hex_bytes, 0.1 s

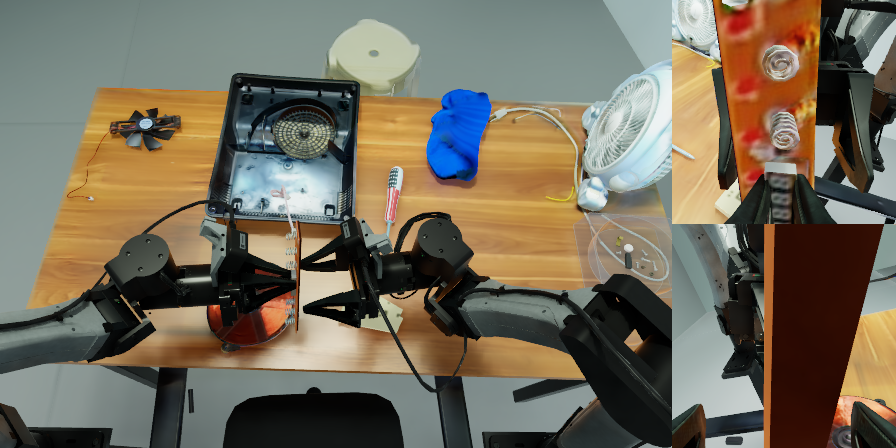R -13 636 219, -99 2 -16, -14 28 95, 73. L -47 631 225, 99 9 11, 13 -33 -94, 13. Camera 818, 3 89 45, 100 -4 0

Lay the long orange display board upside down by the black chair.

80280481F80480C7FF42C7FE7FF809800800800FFF
